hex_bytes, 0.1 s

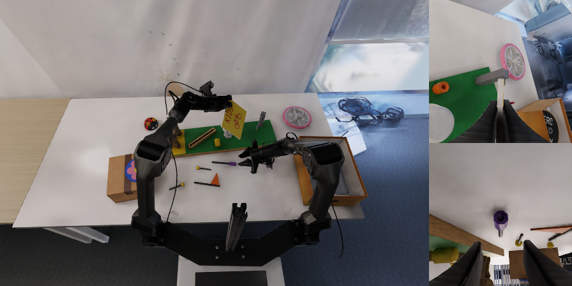R 116 911 501, -73 67 9, -12 0 -99, 37. L 53 723 676, 75 51 41, 64 -73 -26, 5. Camera 966, -1 84 55, 100 1 0

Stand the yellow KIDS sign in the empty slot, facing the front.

80380380A8008008009FF7FD7D179E8277B2969FFF
